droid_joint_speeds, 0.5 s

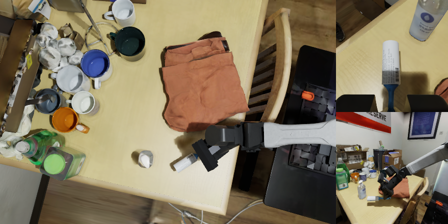R joints 15 117 77 -15 -19 -25, 450 157 60, 45 46 -76, 72 -70 0, 8. Camera 577 186 1150, 3 -11 -99, -97 -25 0

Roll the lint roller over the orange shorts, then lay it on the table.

[0.04, 0.08, -0.01, 0.07, 0.01, 0.03, 1.00]
